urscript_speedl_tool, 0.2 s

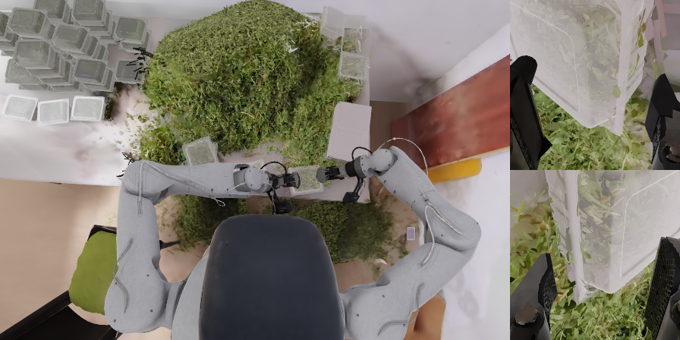R 255 1069 180, -70 71 -10, -70 -71 -10, 55. L 132 1069 159, 70 71 9, -70 71 -9, 58. Camera 1135, -1 98 19, 100 1 0

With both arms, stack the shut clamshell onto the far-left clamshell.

speedl(in_tool([0.000, 0.002, 0.050, 0.00, 0.00, 0.00]), a=5) # right
rq_move(136) # right
speedl(in_tool([0.000, 0.000, 0.048, 0.00, 0.00, 0.00]), a=5) # left
rq_move(134) # left
